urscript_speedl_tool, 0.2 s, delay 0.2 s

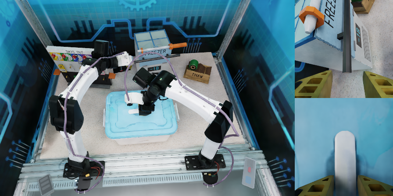R -29 730 393, -38 92 -2, -9 -1 100, 24. L -95 689 655, 70 51 50, 17 57 -81, 35. Camera 945, 0 85 53, 100 0 0

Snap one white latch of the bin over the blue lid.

speedl(in_tool([-0.010, 0.000, 0.024, 0.00, 0.00, 0.00]), a=5) # right
rq_move(227) # right
speedl(in_tool([0.000, 0.000, 0.000, 0.00, 0.00, 0.00]), a=5) # left
rq_move(157) # left
